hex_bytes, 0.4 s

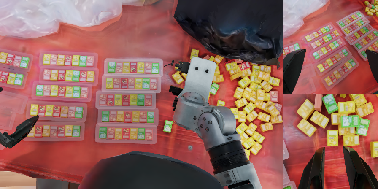R 112 764 172, 15 90 41, 95 -2 -31, 22. L -225 618 119, 52 59 62, 79 -5 -61, 82. Camera 799, 0 98 22, 100 0 0

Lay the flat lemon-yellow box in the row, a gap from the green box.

81B80D8427FC7E6833BA5800800800800800800000
